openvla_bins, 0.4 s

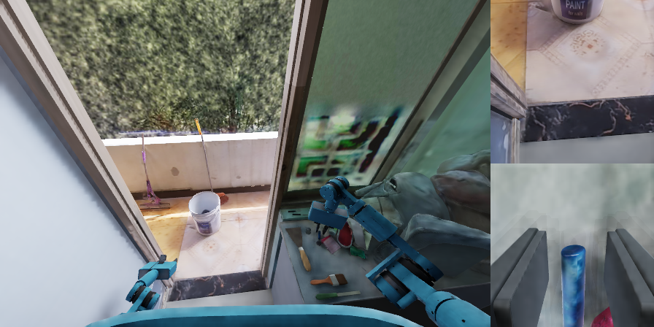R 363 320 803, 0 82 57, 92 22 -32, 23. L -421 535 914, -2 18 98, 100 0 2, 72. Base. Camera 742, -1 -82 -57

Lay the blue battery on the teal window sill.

128 132 131 128 129 128 0 128 128 128 128 128 128 255 128 128 128
